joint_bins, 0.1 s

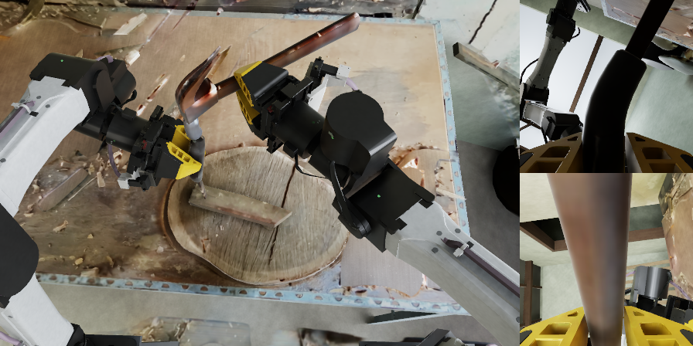R joints 38 82 64 17 -8 95, 360 4 372, 69 72 -1, -8 6 -99, 21. L joints -12 112 97 -91 72 -98, 298 85 252, -27 -91 -30, 91 -14 -39, 23. Camera 41 -31 805, 39 2 -92, 2 -100 -1

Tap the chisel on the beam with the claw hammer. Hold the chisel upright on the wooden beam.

128 128 127 128 128 128 0 128 130 128 129 128 127 0
